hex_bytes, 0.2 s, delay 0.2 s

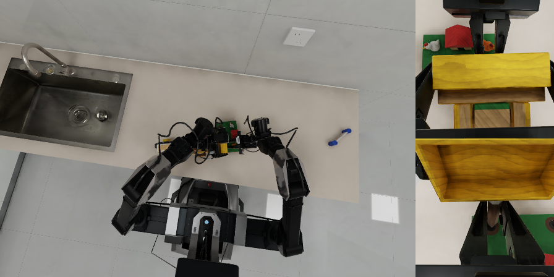R 81 856 132, -94 34 -5, -5 -1 100, 13. L 64 805 131, 74 67 7, 10 -1 -100, 95. Camera 950, -1 98 19, 100 1 0

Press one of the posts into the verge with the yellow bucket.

7FE800801800800800FFF7FE7F78097F37E17F77B0
